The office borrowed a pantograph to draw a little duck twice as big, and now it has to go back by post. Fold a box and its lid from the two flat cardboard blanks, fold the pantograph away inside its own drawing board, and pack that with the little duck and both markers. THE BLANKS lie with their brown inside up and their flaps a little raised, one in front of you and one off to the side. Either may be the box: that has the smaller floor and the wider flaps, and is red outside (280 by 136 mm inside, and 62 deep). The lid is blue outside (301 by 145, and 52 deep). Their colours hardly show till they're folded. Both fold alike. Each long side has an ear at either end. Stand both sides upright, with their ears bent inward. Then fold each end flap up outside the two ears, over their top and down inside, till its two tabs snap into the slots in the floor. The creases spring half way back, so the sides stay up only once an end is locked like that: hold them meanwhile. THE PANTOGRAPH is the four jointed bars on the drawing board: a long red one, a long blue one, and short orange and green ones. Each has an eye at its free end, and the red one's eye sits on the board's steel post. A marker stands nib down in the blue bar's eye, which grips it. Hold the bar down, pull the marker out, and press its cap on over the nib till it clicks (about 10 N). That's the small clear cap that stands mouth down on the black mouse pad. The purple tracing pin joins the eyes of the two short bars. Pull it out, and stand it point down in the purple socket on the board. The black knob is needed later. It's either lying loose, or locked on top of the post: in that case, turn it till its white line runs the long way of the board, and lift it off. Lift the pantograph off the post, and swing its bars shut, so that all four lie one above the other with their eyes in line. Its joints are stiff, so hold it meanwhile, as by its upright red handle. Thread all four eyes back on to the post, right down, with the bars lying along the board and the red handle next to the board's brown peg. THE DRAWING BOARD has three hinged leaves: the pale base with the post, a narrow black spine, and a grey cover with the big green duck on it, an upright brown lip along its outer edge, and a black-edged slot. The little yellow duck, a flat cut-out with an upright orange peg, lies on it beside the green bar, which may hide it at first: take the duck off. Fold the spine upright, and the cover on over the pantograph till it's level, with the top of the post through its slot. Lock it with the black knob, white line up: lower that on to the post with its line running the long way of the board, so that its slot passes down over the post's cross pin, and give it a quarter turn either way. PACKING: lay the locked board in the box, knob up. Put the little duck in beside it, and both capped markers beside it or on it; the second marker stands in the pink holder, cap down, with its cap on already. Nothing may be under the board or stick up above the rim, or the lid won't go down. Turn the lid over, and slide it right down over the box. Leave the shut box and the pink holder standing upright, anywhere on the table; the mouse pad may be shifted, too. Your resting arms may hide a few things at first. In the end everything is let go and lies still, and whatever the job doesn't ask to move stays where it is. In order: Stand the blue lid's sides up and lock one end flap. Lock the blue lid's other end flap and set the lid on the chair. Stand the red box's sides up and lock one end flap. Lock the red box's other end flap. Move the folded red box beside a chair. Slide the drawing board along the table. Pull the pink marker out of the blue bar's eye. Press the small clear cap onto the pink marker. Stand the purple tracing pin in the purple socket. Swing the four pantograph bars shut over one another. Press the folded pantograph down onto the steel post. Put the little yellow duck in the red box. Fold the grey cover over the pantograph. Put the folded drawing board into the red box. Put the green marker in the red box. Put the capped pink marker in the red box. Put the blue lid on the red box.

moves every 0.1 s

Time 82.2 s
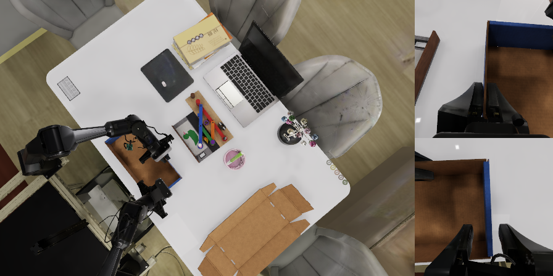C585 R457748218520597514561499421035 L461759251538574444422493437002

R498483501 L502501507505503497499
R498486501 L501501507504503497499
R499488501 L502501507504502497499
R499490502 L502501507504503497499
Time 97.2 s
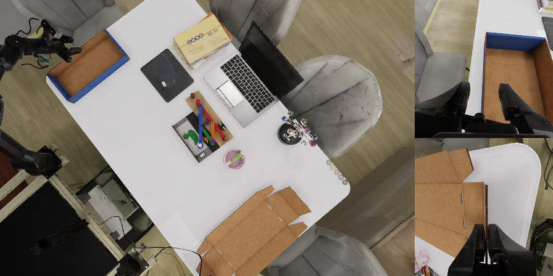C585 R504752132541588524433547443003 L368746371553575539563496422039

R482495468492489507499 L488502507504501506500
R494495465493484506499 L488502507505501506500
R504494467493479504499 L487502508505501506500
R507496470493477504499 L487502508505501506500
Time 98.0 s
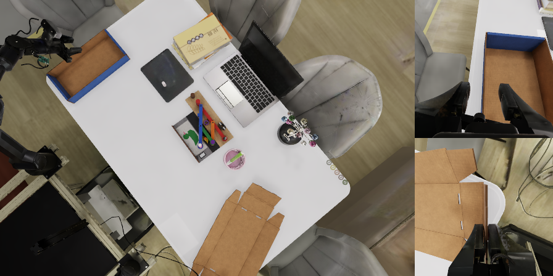C585 R507750113523595522456530415003 L368746371553575539563496422039

R510494485492476503499 L487502507504501506500
R510493488492476503499 L487502507504501506500
R511494493491476502499 L487502508505501506500
R511493497491476502499 L488502508505501506500
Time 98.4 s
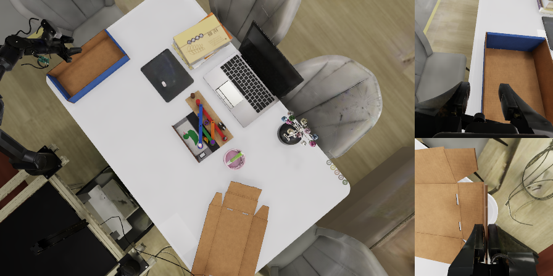C585 R512750109516597518476522405003 L368746371553575539563496422039

R511493501491476501499 L488502508505501506500
R511493502491476501499 L488502508505501506500
R510493505491477500499 L488502508505501506500
R511492507491477500499 L488502508505501506500
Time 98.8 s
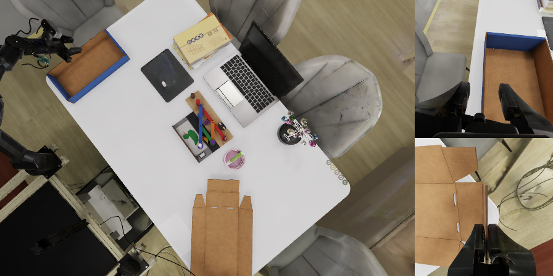C585 R517750110511598513499514401003 L368746371553575539563496422039

R511492510490477499499 L491489506506503505500
R512492513490477498499 L495477504507505505500
R512492517490477497499 L507459492507511504500
R512492520489477496499 L518446481506516504500
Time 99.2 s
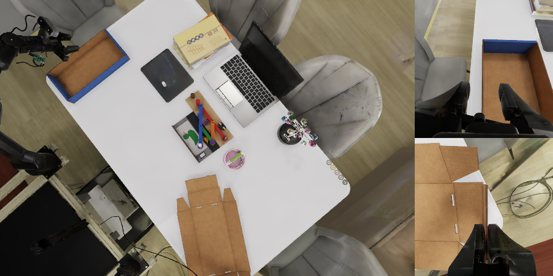C585 R521750116509599508522505403003 L370737370555574539557500418039

R512492524491477496499 L532461465504519503500
R512492526492477496499 L544481453502520502500
R510492531495477497499 L549500447501520502500
R509491534496477498499 L550509447502520503500
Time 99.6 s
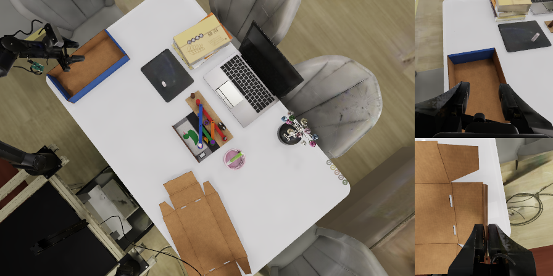C585 R524750126509599505545500411003 L384729354563574525538499408039

R507491538497477498499 L550509448503519502500
R504490541498476499499 L550507449503519502500
R490491539498483498499 L550507450504519502506
R476492537499490498499 L550507451504519502506
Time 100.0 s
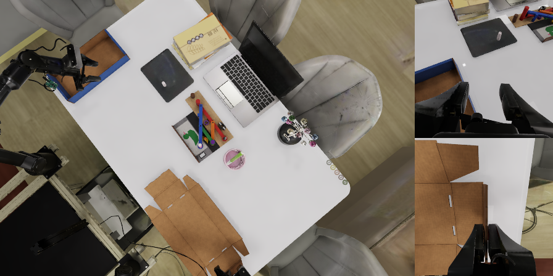C585 R524751139508599506563499423003 L401729334566574511516500401043

R466494536499496498499 L550507450504518501506
R464494535499498498499 L550507450503518501500
R464495536 L551507450503518501500
R464496536 L552507451504518501500
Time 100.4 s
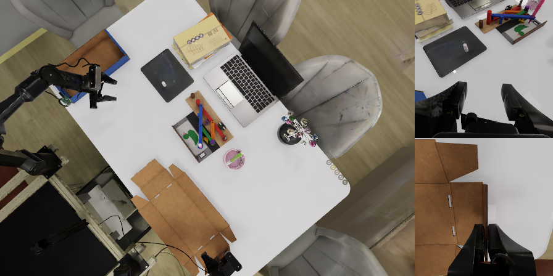C585 R513751152507600506565500424003 L418729314567574496493501400047

R465496536 L552508451504518501505
R465496537499500498499 L552508452504518501505
R467497538 L553507453504518500505
R467497538 L554509453504518501500
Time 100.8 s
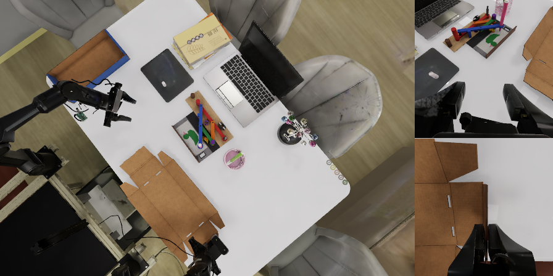C585 R501752166507600506565500424003 L435728295566573482471503404053

R469497538500500498499 L553508451504518501500
R469497538 L553507449504518500500
R470496539 L553505448504518500500
R471496539 L553504448504518499500
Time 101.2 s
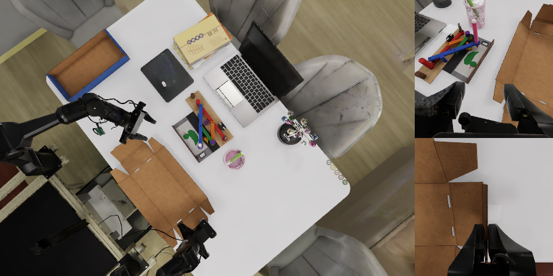C585 R491752180507600506565500424003 L452727276562572470451506413054

R471496540500499498499 L553506449505518499500
R472497540 L552509450505518498500
R473496540499499499499 L543531461505518498500
R474496540 L534551471504519499500
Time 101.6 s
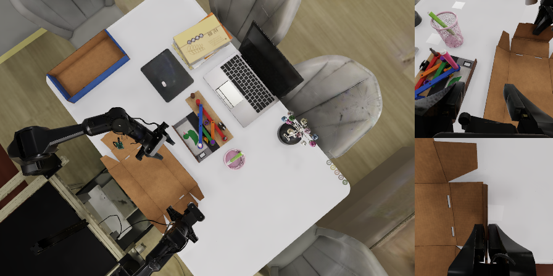C585 R481752194507600507565500424003 L467732258555572458434507425054

R481496531 L523552484504515499500
R486496521 L517541491504512498500
R494496509 L511520496503507497500
R500496502 L508505500503503496500
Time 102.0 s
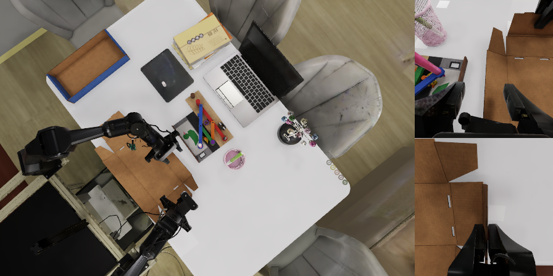C585 R476752202507600507565500424003 L471745254548573453425507434054

R502496498 L506499502502501496500
R503496498 L505498503503501497500
R503497497 L504499502502501497500
R504496497 L505499503502501497500
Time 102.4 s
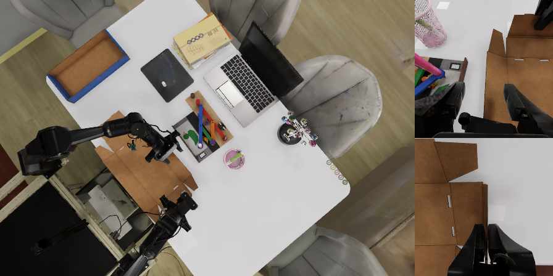C585 R476752203507600506565500424003 L471745254549573452425507434054

R504496497 L505500503503500497500
R503496497 L505500503503500497500
R503496497 L504500503503500497500
R503497497 L503500502502501498500
R504497497 L503500503502501498500
R504496497 L503500503502501498500
R503496497 L504500503503500497500
R503496497 L502512501502501500500
R503496497 L500525499500502502500
R504496497 L498533496499503504500
R503496497 L497536496499504505500
R503496497 L497534496499504504500
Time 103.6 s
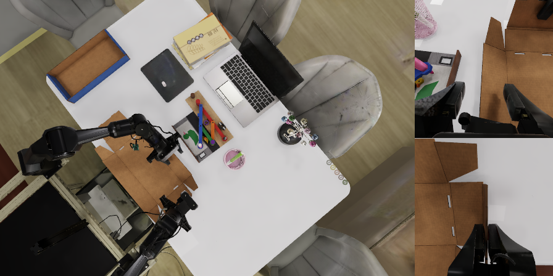C585 R476752203507600506565500424003 L470754253544574449424501436054

R503496497 L496531495499504504500
R504497497 L498520496500503502500
R504497497 L499511498
R503497497 L493504492
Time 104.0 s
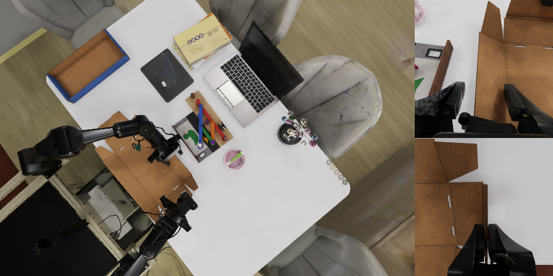C585 R476752202508600506565500424003 L469760252540575447423497437054

R502497498 L486502486501503499500
R502497498 L482494483502502498500
R502497498 L484484484502502497500
R503497499 L485480484502502497492
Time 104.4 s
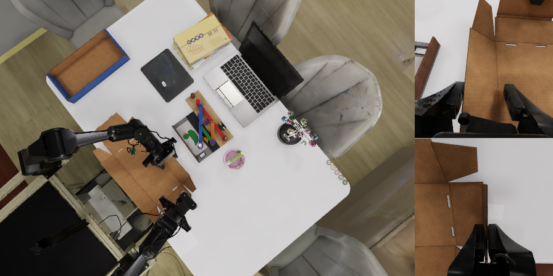C585 R475752202507600504567499426003 L463759248540575448423496436053

R504497500 L484480482502503498492
R504497500 L483486482501503499487
R503497501 L482491482501503500491
R503497501 L483496483501504500487
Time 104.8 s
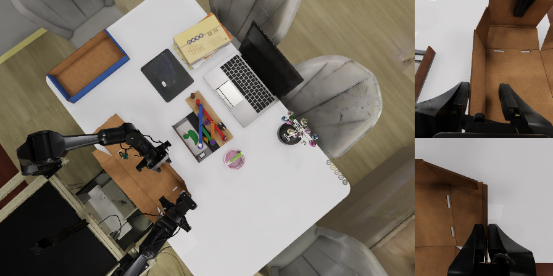C585 R475752201507600504567498426003 L459753244541575448423498436037

R503497501 L483499483501504501491
R503497501 L486501486501504501489
R503497501 L489502488501504500493
R503497501 L495504494501504501492
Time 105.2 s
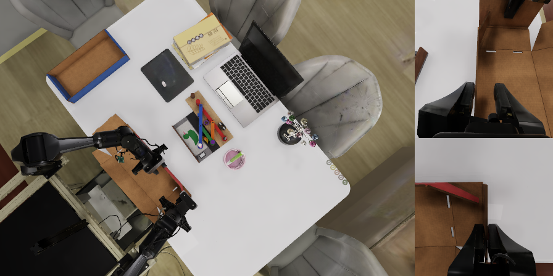C585 R475752201507600504567498426003 L456752241541575448423497436025

R503497501 L499506499501504501495
R503498501 L503510499501504501494
R502498501 L505515500501504501500
L506516500501503501495
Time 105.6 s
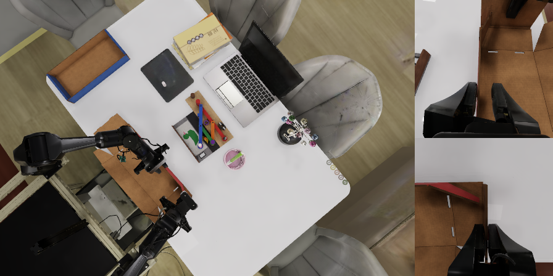C585 R476751201508600504567497425003 L458752241541575448423498436018

L507516500
L504514499
L504514499
L503513499500502501500
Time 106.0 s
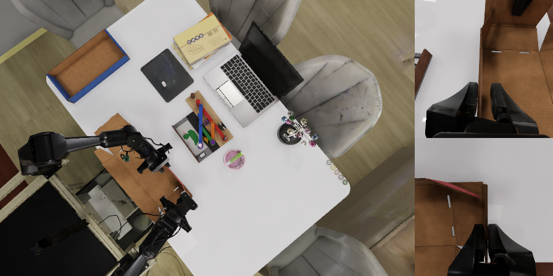C585 R476751201508600504566497425003 L461754242542575448423498436016

L504513499
L504510501500502500484
L505507502500502500484
L504506503
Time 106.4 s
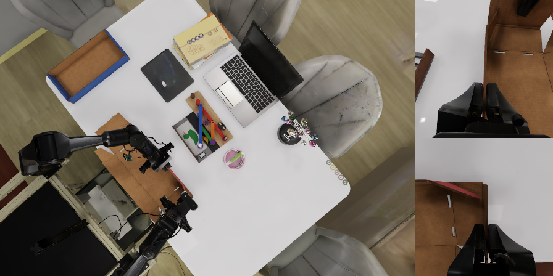C585 R476751201509600504566497425003 L463755242542574447424497435002

L502506502501503500500
R498501501 L500506502502503500500
R498501500 L499506501502503500500
R498501500 L499506501502503500499
R498501500 L499506501502503500499
R498501500 L499506501502503500499
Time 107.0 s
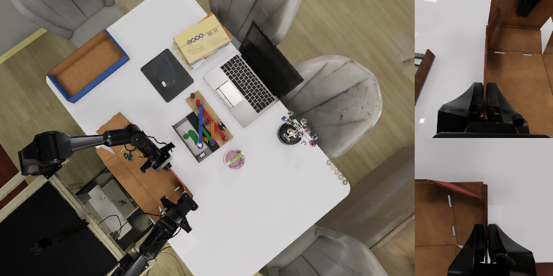C585 R477751202509600504565498424003 L463755242542574447424497435002

R498501500 L499506501502503500499
R498501500 L499506501502502500499
R498501500 L499506501
L499505501
L499505501
L499505501
L499505501
L499505501
L499505501
L499505501
L499504501
L499504501
L499504500
L499504500
L499504501
L499504501
L499504500
L499504500
R500500500500500500529 L499504500
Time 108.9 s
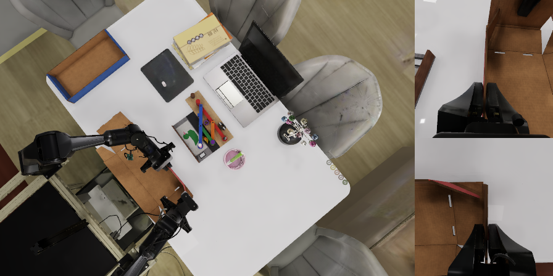C585 R476751202509600505566498425007 L463755243542574447423497436002

R500500500500500500529 L499504500
R509489501505501495536 L499504501
R517477502510503490520 L499504500
R526477510509503490512 L499504500
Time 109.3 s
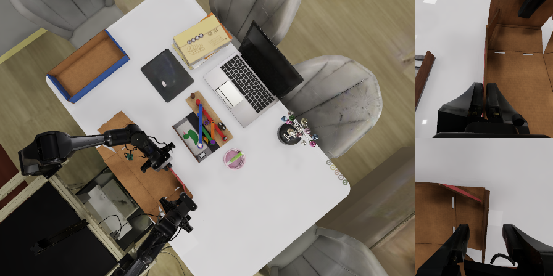C585 R478747203514598511569498428047 L463755243542574447422498437002

R533482516506504493500 L499504501
R539487524504505496500 L499504501
R543490530503505498500 L499504501
R536499525502505499500 L499504500
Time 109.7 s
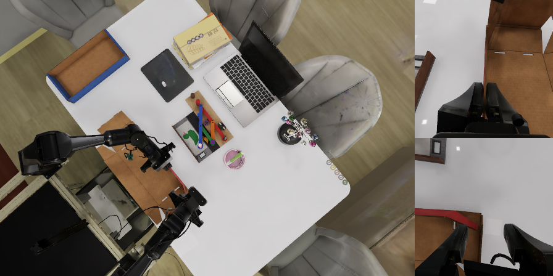C585 R490743211519597516569498428049 L463755243542574447422498437002

R528506520502505499500 L499504500
R516517510501505500500 L499503500
R509523504502505500500 L499503500
R496516496502505499500 L499503500
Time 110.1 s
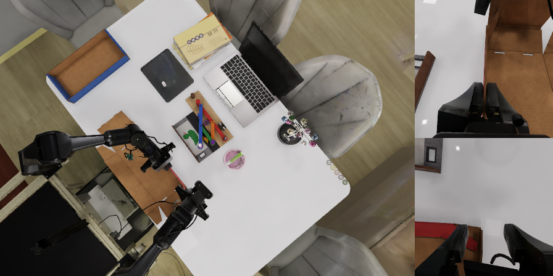C585 R493750214519597515570498428049 L463755243542574447422498437002

R484508489502505499500 L499503501
R476502486502505500500 L499503500
R474497486503505499500 L499503500
R472498487502505499500 L499503500
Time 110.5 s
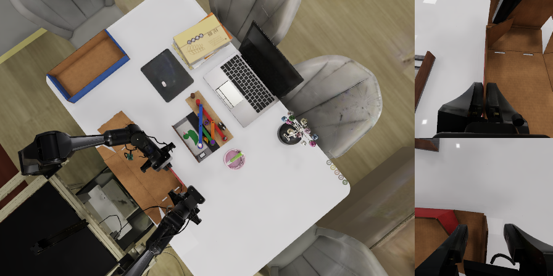C585 R485752209518597515570498428049 L463755243542574447422498437002

R471500488501505500500 L499503500
R473491477500506501500 L499503500
R476481466500506501500 L499503500
R472482459502506499500 L499503500
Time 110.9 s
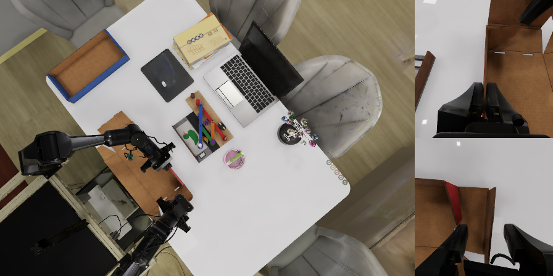C585 R475748202518597515570498428049 L463755243542574447422498437002

R468489457503505497500 L500503500
R462499455504505495500 L500503500
R461502457505505494500 L500502500
R461504457505505493500 L500502500
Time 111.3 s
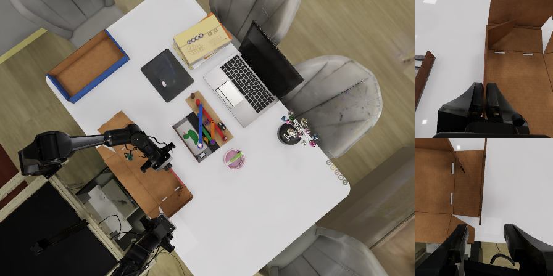C585 R461746186524595519570497429049 L463755243542574447422498437002

R461505456504505493500 L500503500
R474516470503505495500 L500503500
R487528483501505498500 L500502500
R497536493500505500500 L500502500
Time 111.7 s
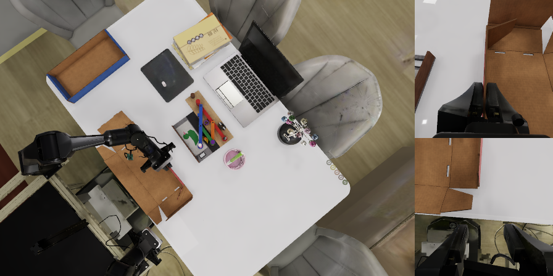C585 R451751176529593523569496428049 L463755243542574447422498437002

R500539500500504501500 L500503500
R507527508500504501500 L500502500
R512514515501505501500 L500502500
R516505519501504501500 L500503500
